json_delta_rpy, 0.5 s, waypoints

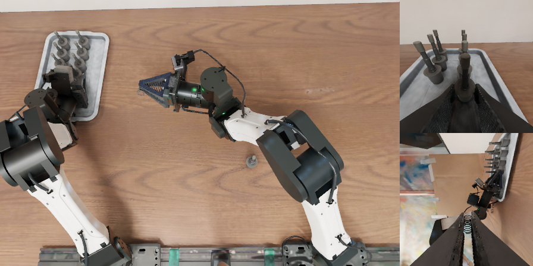R 396 177 178, 21 98 1, 0 1 -100, 15. L 506 411 28, 95 -12 -30, -12 -99 0, 26. Camera 24 24 895, 33 3 -94, -1 -100 -3

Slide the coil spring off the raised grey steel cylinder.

{"right": {"position": {"x": 0.0, "y": 0.0, "z": -0.1}, "grip": 0.09}, "left": {"position": {"x": 0.2, "y": 0.0, "z": 1.5}, "rotation": {"roll": 0.1, "pitch": 0.0, "yaw": 0.0}, "grip": 0.41}}
